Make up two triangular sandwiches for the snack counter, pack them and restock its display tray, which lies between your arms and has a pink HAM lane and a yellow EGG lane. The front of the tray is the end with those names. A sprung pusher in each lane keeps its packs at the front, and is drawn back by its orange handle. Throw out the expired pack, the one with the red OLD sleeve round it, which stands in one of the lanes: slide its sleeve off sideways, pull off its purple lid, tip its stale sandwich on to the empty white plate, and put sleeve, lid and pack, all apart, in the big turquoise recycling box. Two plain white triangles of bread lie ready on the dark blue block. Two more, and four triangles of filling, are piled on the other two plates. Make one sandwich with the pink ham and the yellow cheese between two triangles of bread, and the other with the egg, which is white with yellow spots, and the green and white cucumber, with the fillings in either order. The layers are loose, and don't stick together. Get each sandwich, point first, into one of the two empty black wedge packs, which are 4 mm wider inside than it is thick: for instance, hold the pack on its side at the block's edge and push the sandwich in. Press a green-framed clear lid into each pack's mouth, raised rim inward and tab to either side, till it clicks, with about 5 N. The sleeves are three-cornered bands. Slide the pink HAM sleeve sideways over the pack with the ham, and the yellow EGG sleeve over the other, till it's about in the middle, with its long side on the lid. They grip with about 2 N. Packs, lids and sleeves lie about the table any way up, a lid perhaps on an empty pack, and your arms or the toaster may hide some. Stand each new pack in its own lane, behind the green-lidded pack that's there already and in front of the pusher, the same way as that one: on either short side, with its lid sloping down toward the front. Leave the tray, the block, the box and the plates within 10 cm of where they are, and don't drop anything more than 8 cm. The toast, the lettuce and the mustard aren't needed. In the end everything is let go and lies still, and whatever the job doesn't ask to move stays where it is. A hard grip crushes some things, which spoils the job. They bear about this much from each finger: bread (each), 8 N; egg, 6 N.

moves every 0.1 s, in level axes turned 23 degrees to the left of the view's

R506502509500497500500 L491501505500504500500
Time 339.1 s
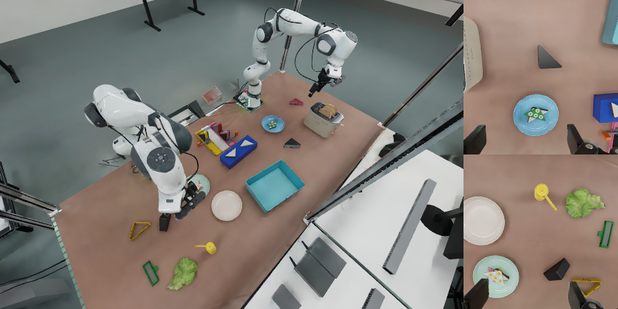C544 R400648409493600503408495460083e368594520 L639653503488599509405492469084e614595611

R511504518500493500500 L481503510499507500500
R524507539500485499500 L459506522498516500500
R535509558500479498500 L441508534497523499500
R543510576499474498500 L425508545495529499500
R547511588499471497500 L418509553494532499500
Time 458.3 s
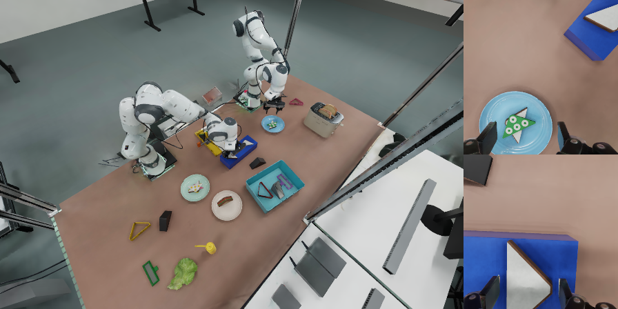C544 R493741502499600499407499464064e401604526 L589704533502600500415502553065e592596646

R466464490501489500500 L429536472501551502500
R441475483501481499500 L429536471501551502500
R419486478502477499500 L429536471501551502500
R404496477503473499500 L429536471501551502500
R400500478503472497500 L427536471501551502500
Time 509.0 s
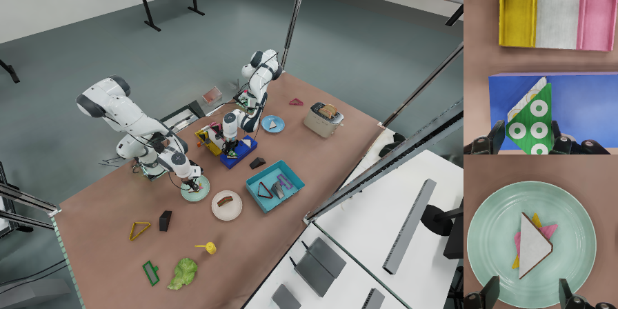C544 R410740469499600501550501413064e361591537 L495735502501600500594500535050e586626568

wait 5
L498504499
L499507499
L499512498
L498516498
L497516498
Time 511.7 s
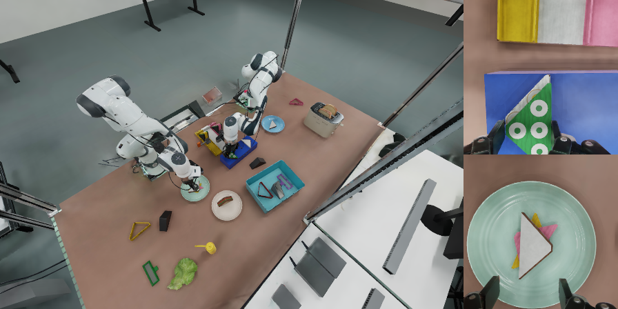C544 R410740469499600501550501413064e361591537 L495741501500600499594501535050e585629566

L502499501
L502499501
L502499501
L502499501
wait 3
L501498501
L501497501
L500496501
L500495502
L499494503
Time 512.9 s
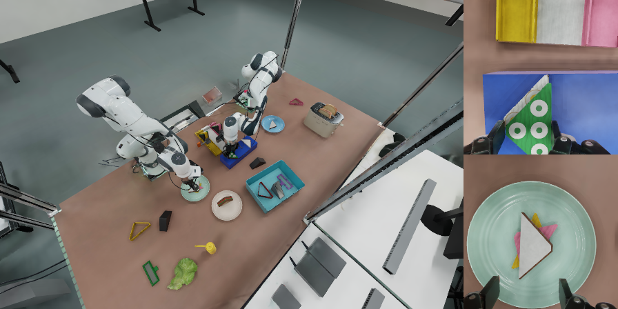C544 R410740469499600501550501413064e361591537 L495741501500600500594500535050e585629566

L498494505
L498495505
L499497505
L500498504
L501500503
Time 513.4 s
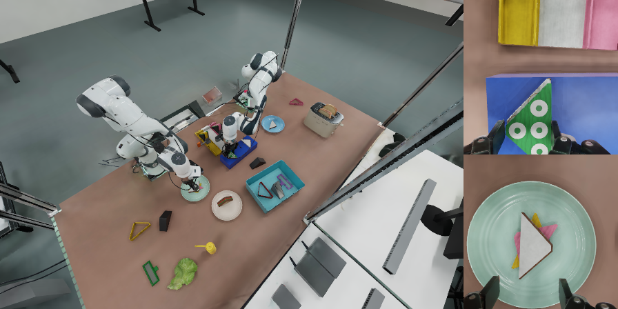C544 R410740469499600501550501413064e361591537 L494740502500600500594500535050e585628566

L502501503
L502502503
L502502503
L502502503
L502502503
L502502503
L502502502
L501501502
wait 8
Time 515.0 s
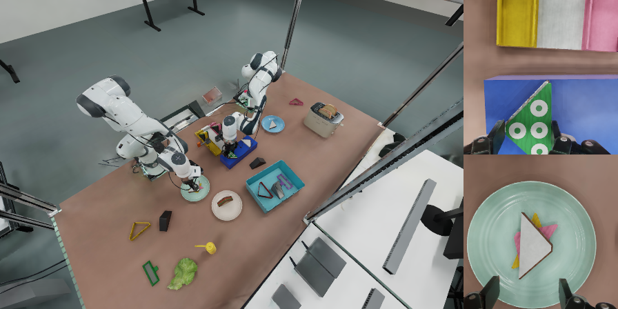C544 R410740469499600501550501413064e361591537 L494741503501600500594500535050e585628566

hold
hold
hold
hold
R502504501 L500500500500500500515
R504508502 L500500500500500500515
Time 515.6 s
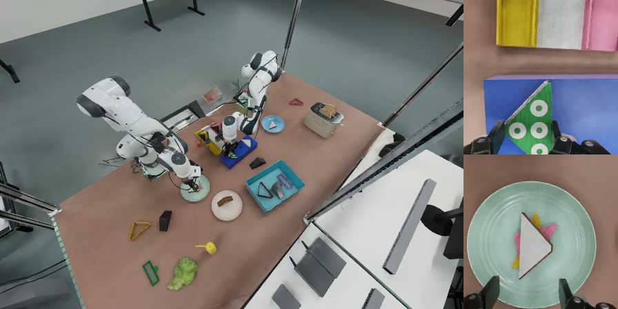C544 R410740469499600501550501413064e362591537 L494741503501600499594500535056e585628566

R509518504500501500500 L500499500500500500515
R514527506 L500497500
R518534507499503499500 L501487500
R520538508499503499500 L502478501
R518536507500503499500 L515471506501494500500
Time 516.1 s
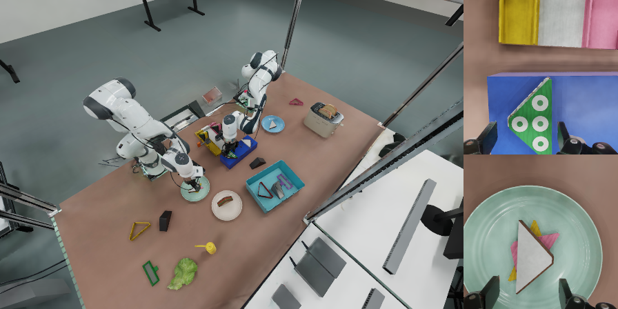C544 R413747471498600500550501413064e367592531 L494738502500600498593501535065e586626568

R515531506500503498500 L528468513502488499500
R512526503500503498500 L552477525504478498500
R510522501500503498500 L572487534505470498500
R508518500500503498500 L586497540505464498500
R508514500499503498500 L592503543504461498500
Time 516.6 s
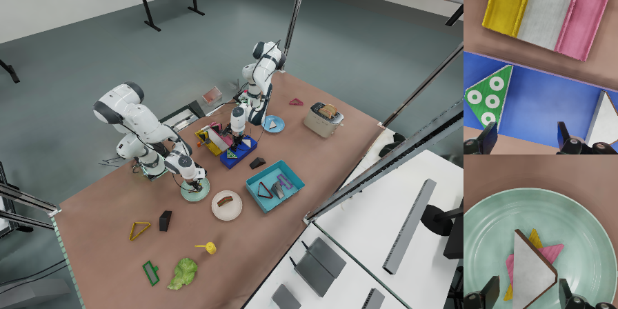C544 R415754472498600501549502413064e374594524 L514732508503600501578497563065e595614577

R507512500499502498500 L594505544503460498500
R507510500499502498500 L592504544502460498500
R507508500 L590502544501459498500
R507507500499502498500 L589500542501459498500
R507506500499502498500 L588500540501459497500
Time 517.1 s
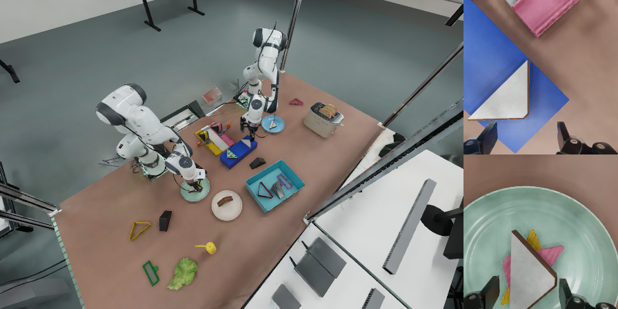C544 R415756472498600501549502413064e376595522 L546736521504600507540492591065e602601594

R507505501499502498500 L587499537500460497500
R507505501499502498500 L586499535500460497500
R506505501499502498500 L584500534499460497500
R505505501 L583500533499460497500
R502504501 L582500532499460498500
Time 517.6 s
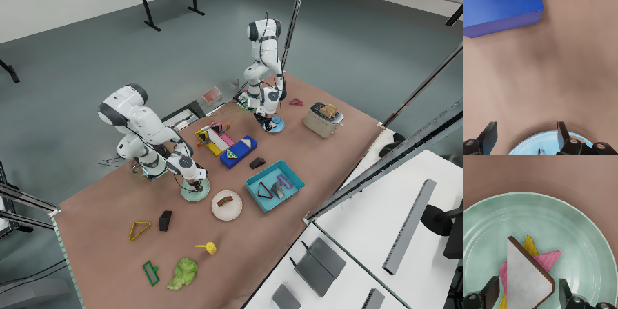C544 R417757472499600501548501412064e378595522 L585740536504599512483489598065e602594613

R500502500 L581500531499460498500
L580501530500460498500
R498498499 L574501527500463498500
R498498499 L567501524500465499500
R499498499 L548499515499474500500
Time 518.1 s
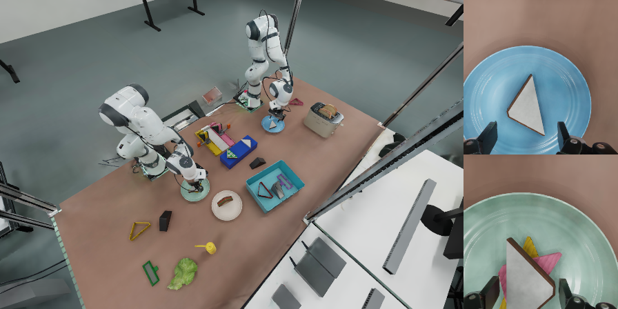C544 R417758472499600501547501412064e378596521 L617742549501599515437489577065e602593622

R499498499 L532498508499481500500
R500498500 L514496500498490500500
R500498500 L502495495498496500500
R500498500 L496494493
R500498500 L495494493
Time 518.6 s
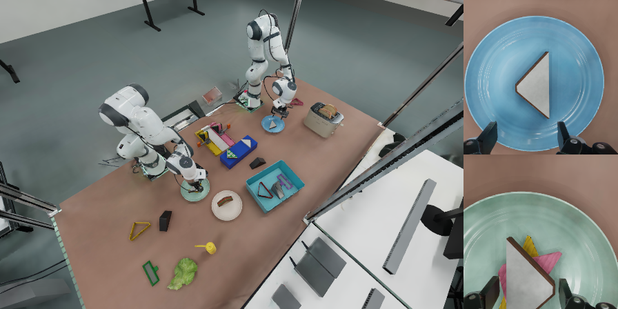C544 R417758472499600501547501412064e378596521 L624743552500599515428490568065e603593622

R500498500 L495493493
R500498500 L495494493
R500498500 L495494493
L494496494
L495497496
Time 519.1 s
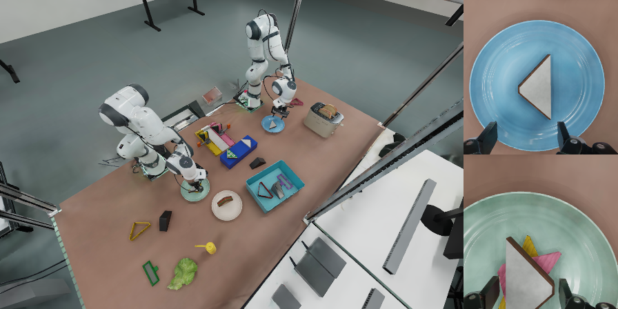C544 R417758472499600500547501412064e378596521 L624742551500599513428491569065e602593623

L496498497
L498499498
hold
hold
hold
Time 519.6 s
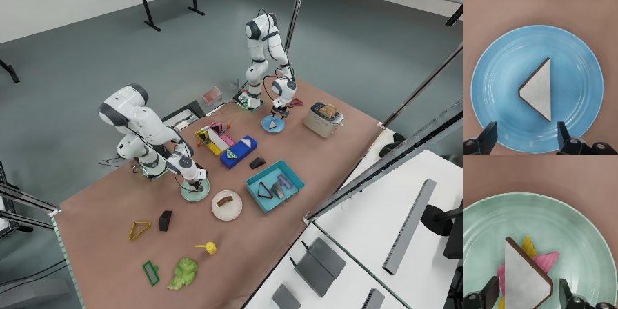C544 R417757472500600500547500412064e378596521 L623741550500599513428491569065e602593624

R498500502
R498500502
R498500502
R498500502
R498500502501500500487
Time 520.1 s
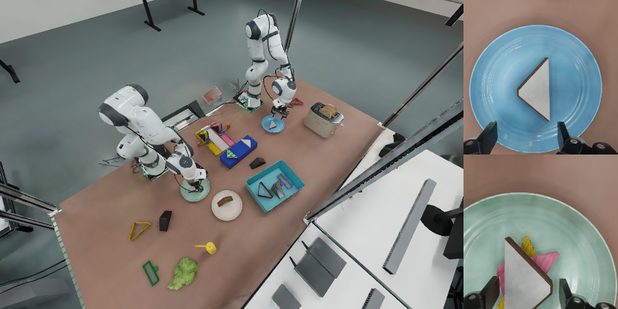C544 R417757472500600500547500412064e378596521 L623741550500599513429491569065e602593624

R498500502501500500487
R498500502500500500487
hold
hold
hold
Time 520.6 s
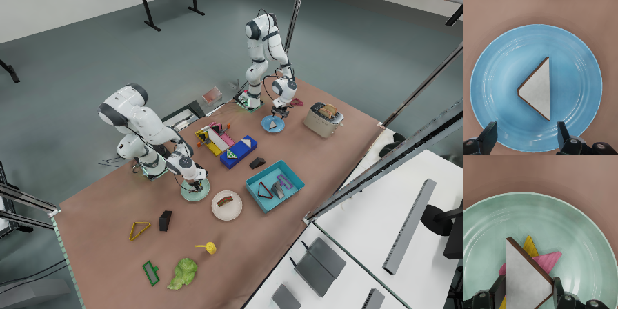C544 R416757472499600500548501412052e378596521 L623741550500599513428491569065e602593624

hold
hold
hold
hold
hold
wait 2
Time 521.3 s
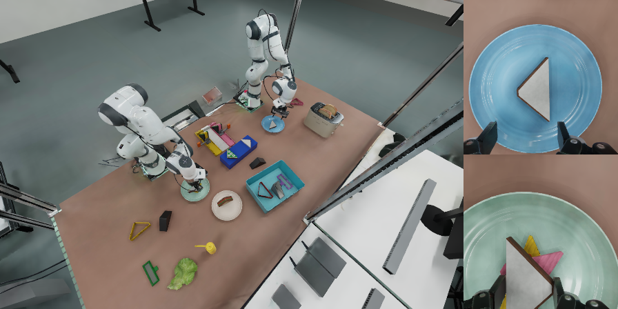C544 R416757472499600501548501412052e378595522 L623741550500599514429490569065e603593623

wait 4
R500498499
R500495499
R500492499
R500489500
R499489501
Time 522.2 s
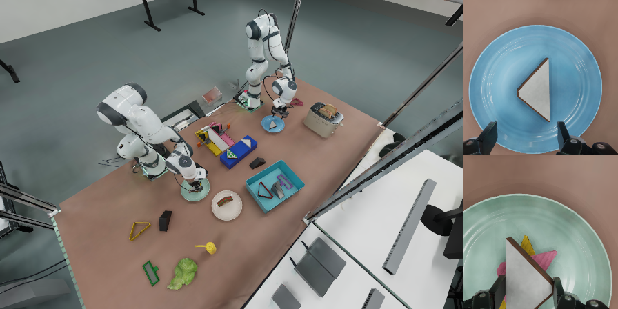C544 R417756471501600499547499412052e377595523 L623741550499599514428490569065e603593623

R497491503
R496494504
R496497504
R496499503
R496499503
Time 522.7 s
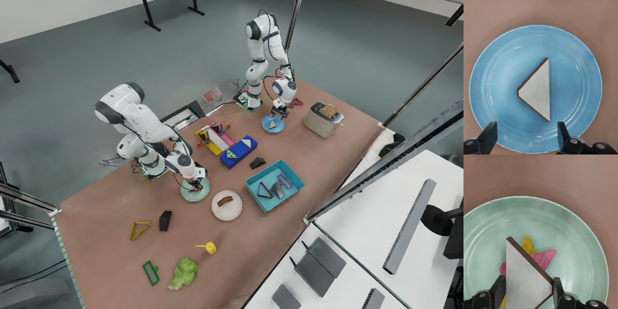C544 R417754472501600499547499412052e375594525 L623741550499599514428490569065e603593623

R497499502
hold
hold
hold
hold
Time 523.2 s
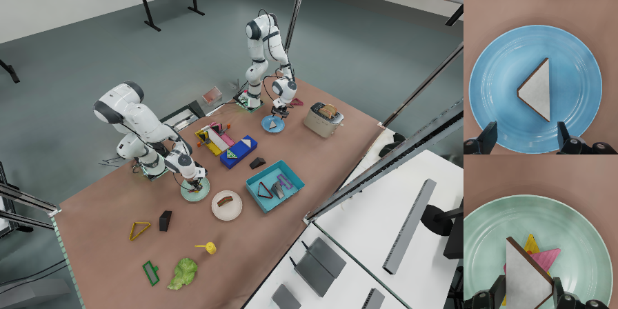C544 R416754472500600500548500412052e374594525 L623741550499599514428490569065e603593623

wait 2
R509494502
R516487505
R535471512
R552457519
R566446526500503499500
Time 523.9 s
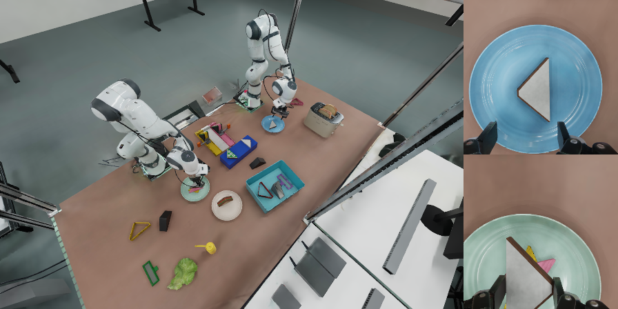C544 R424747475499600500546501411052e372593530 L623741550499599514428490569065e603593623

R572441529500506499500
R571445530500517499500
R569451529501527499500
R567463529501537498500
R566473529502543498500
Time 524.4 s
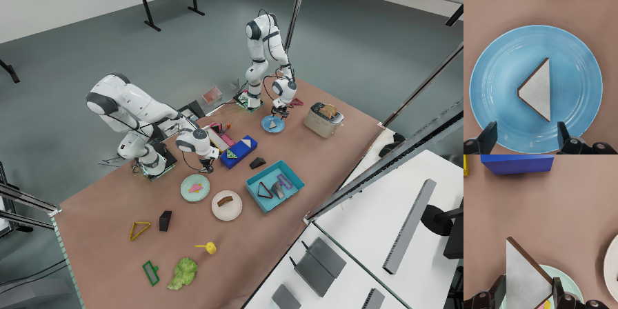C544 R444728482498600497524498403052e366591540 L623741550499599514428490569065e603593623

R567485530503547498500
R568493531504549498500
R571502532505549498500
R573510532506549498500
R574519532506549498500
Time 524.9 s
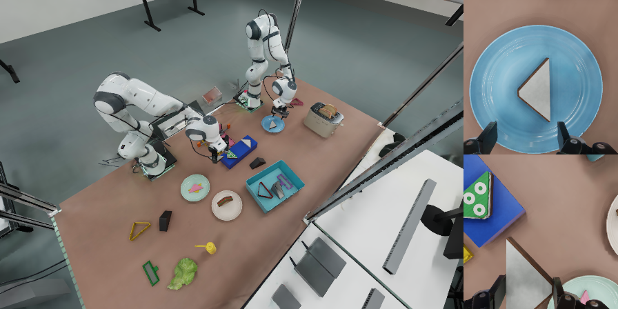C544 R464720491499600496456496411052e372592539 L623741550499599514428490569065e603593623

R575525531506549499500
R573533530505548499500
R573539530505547500500
R565540527505539499500
R559539525504532499500
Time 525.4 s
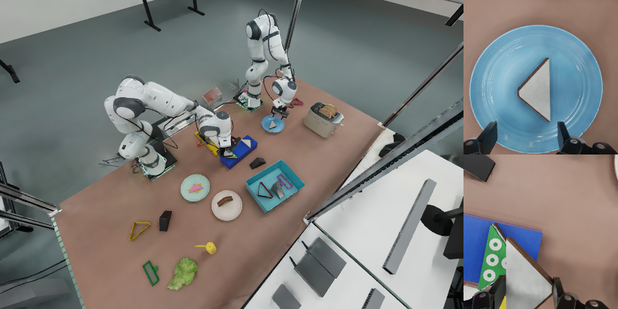C544 R483726499498600497412497452052e386596531 L623741550499599514428490569065e603593623

R545532519504521499500
R534524514503512499500
R525518510503505498500
R520514508502502498500
R517513509
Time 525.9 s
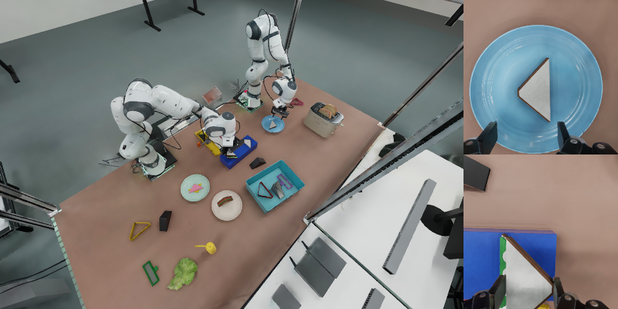C544 R489730501498600499406498466052e393599527 L623741550499599514428490569065e603593623

R516513510
R516513511
R515513510
R512511507
R507508503
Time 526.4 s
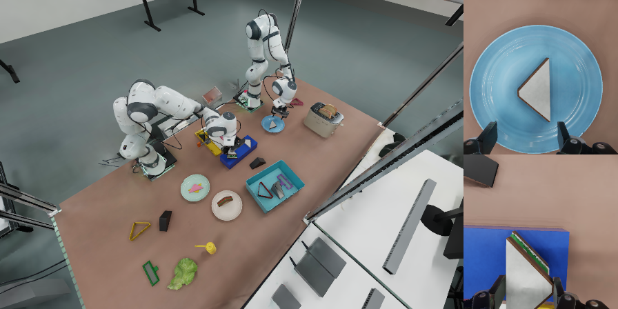C544 R492733503499600500406499465052e396600527 L623741550499599514428490569065e603593623

R503503500
hold
R498496499
R498495501
R497496501
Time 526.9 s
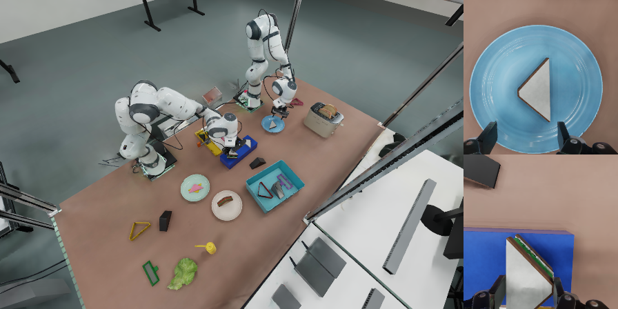C544 R494734503500600500406500466052e397602526 L623741550499599514428490569065e603593623

R496496501
R496496501
R496496501
R496497502
R496498502
R495499502
R495500502
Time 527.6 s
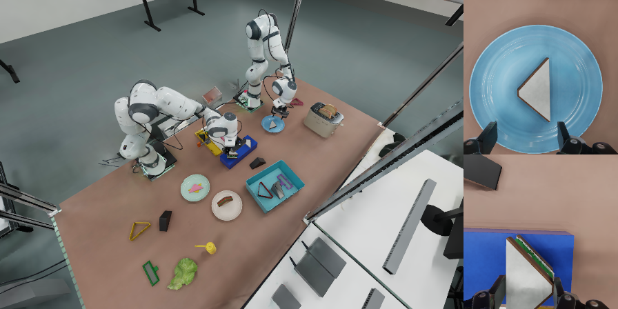C544 R494733503500600500406500466052e397601526 L623741550499599514428490569065e603593623

R495500502
R496500502
R498500502
hold
hold
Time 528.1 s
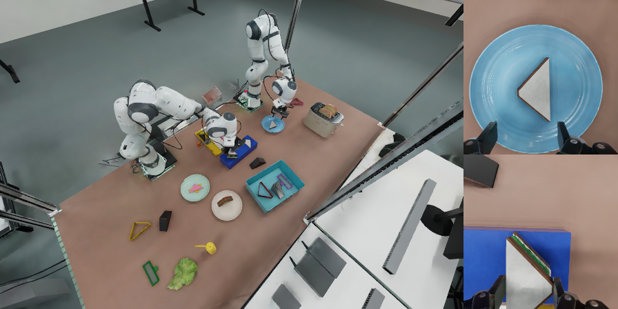C544 R493733503500600500406500466052e396601526 L623742550500599514429490569065e603593623

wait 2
R501503500
R500506500
R500511500
R500516500
R502517499
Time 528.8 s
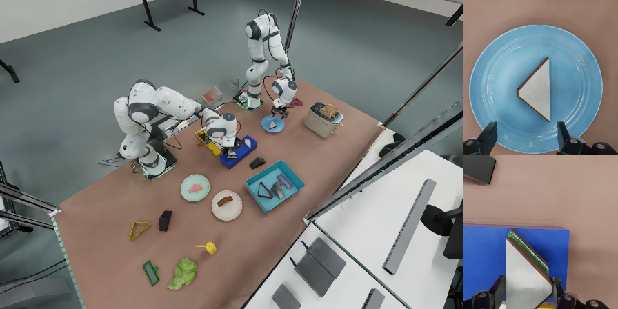C544 R492734504499600501406499466052e396601526 L623742550500599514429490569065e603593623

R504517499
R507516498
R508514497
R509512496
R509511496
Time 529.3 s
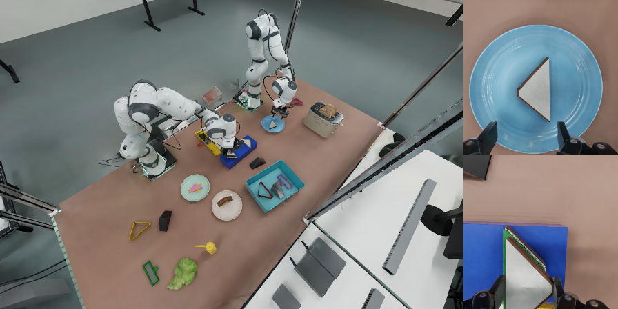C544 R491736505498600501406498466052e397601526 L623742550500599514429490569065e603593623

R509511496
R509510496
R508510496
R506507496
R504504495
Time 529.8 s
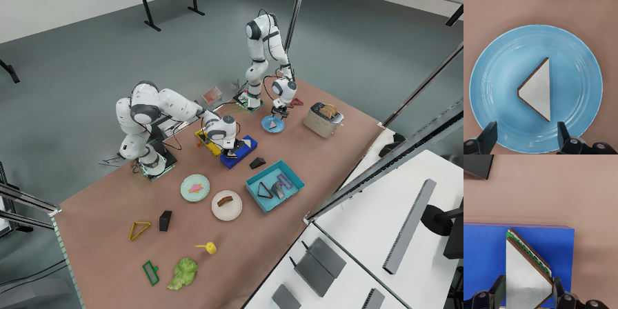C544 R492739505500600502406500466052e398602525 L623742550500599514429490569065e603593623

R503500495
R503499495
R502499497
R501499498
hold
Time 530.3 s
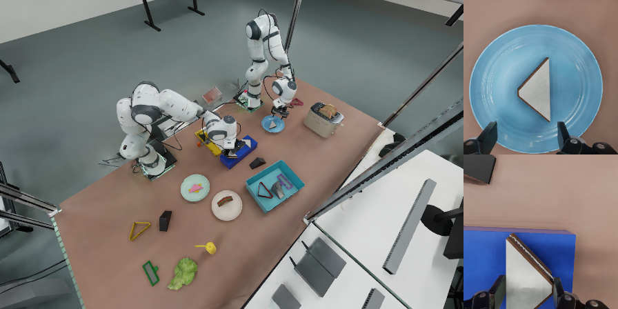C544 R493739503500600501406500465052e399603524 L623742550500599514429490569065e603593623

hold
hold
hold
hold
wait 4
R499499501500500501513
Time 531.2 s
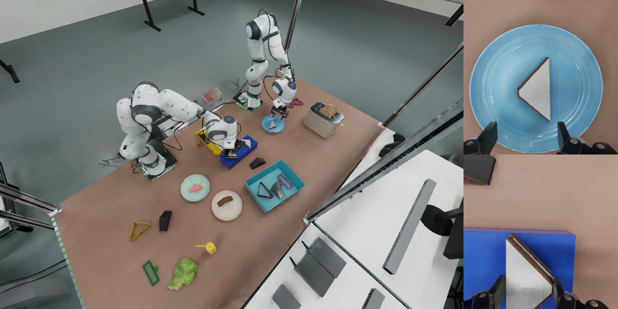C544 R493739503500600500406500466052e399603524 L623741550500599514429490569065e603593623

R499499501500500501513
R499499501500500501513
hold
hold
hold
